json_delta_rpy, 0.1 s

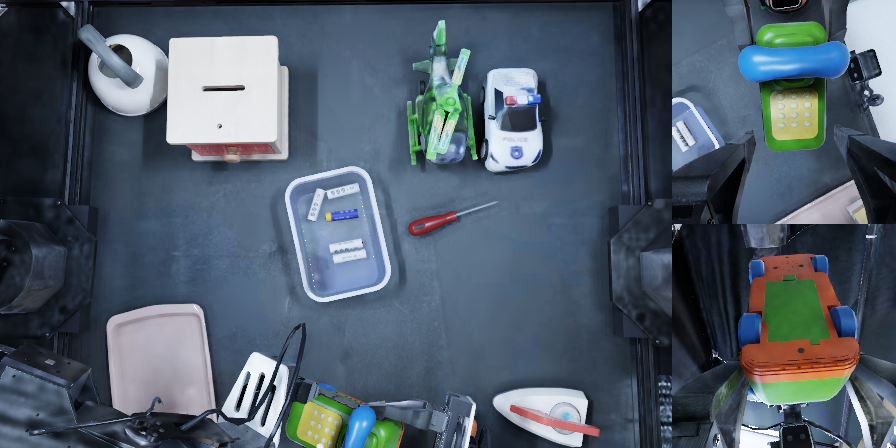R -189 -19 180, 24 97 -5, -97 25 2, 60. L -167 45 208, -13 -45 -88, -95 30 -1, 64. Camera -11 -10 749, 11 4 -99, 1 -100 -4

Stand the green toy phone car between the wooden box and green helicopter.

{"right": {"grip": 0.29}, "left": {"position": {"x": -0.8, "y": -2.4, "z": -4.7}}}
